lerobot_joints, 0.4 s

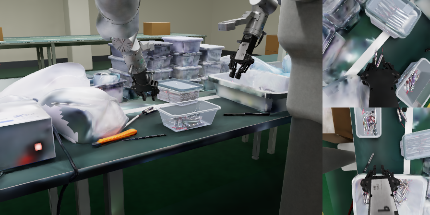R joints 105 44 -111 -115 67 45 30, 340 -40 131, 1 42 -91, 100 -4 0, 20. L joints -88 62 111 -92 -74 31 -23, 484 216 57, 34 -48 -81, -75 -66 8, 26. Camera -383 718 315, 81 -52 -28, -54 -84 0
{"right_j1.pos": 104.9, "right_j2.pos": 44.2, "right_j3.pos": -111.5, "right_j4.pos": -114.5, "right_j5.pos": 66.9, "right_j6.pos": 45.5, "right_j7.pos": 30.0, "right_grip.pos": 28, "left_j1.pos": -88.1, "left_j2.pos": 62.0, "left_j3.pos": 110.6, "left_j4.pos": -92.3, "left_j5.pos": -73.9, "left_j6.pos": 30.9, "left_j7.pos": -22.5, "left_grip.pos": 37}

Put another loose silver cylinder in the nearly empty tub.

{"right_j1.pos": 104.9, "right_j2.pos": 44.2, "right_j3.pos": -111.5, "right_j4.pos": -114.5, "right_j5.pos": 66.9, "right_j6.pos": 45.5, "right_j7.pos": 30.0, "right_grip.pos": 29, "left_j1.pos": -87.1, "left_j2.pos": 60.8, "left_j3.pos": 110.4, "left_j4.pos": -90.1, "left_j5.pos": -74.6, "left_j6.pos": 29.9, "left_j7.pos": -22.6, "left_grip.pos": 37}
